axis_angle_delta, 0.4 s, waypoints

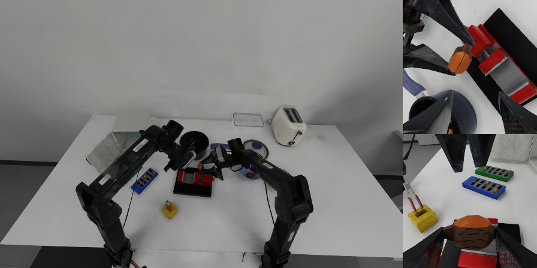R 330 -7 152, -14 94 -31, 99 12 -9, 48. L 325 56 201, 13 -47 -87, -62 65 -44, 44. Camera -80 8 824, 68 -1 -73, 3 -100 3

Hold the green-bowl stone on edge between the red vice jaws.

right position: -0.3 1.6 0.2; rotation: 0.39 -0.38 0.84 6.1; gripper: 4.1
left position: -0.2 -0.2 0.1; rotation: 0.08 -0.46 -0.88 16.2; gripper: 4.4
